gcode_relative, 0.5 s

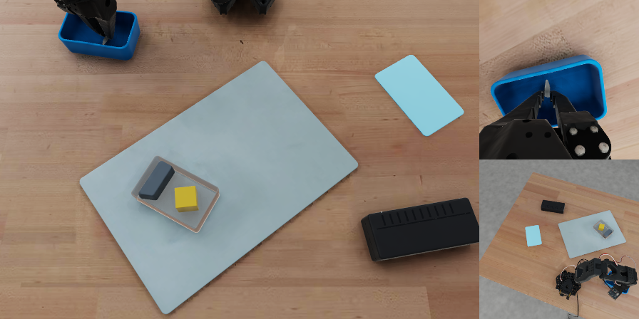R 49 -204 18, 0 1 -100, -41 -91 -1, 5. Camera 407 -8 464, -34 0 -94, 0 100 0

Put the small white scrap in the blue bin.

G91 G1 X-0.2 Y1.3 Z-1.0 A-1.4 B-0.4 C-0.6 S0.0
